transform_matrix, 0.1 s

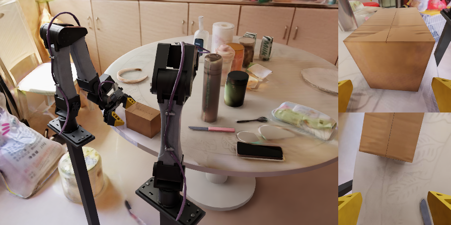R 243 -51 109, -14 31 -94, 94 34 -2, 77. L 196 130 36, 23 -93 -27, -97 -23 -3, 92. Camera -427 -637 730, 61 54 -57, 66 -75 0
right matrix: -0.316 0.939 -0.136 0.243 0.886 0.343 0.312 -0.051 0.339 -0.022 -0.940 0.109; gripper: 0.077
left matrix: 0.030 -0.972 0.233 0.196 -0.270 -0.232 -0.935 0.130 0.963 -0.035 -0.269 0.036; gripper: 0.092

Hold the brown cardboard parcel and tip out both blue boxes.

right matrix: -0.300 0.948 -0.108 0.252 0.892 0.319 0.321 -0.041 0.338 0.000 -0.941 0.090; gripper: 0.076
left matrix: -0.004 -0.984 0.181 0.199 -0.211 -0.176 -0.962 0.119 0.977 -0.042 -0.207 0.047; gripper: 0.093
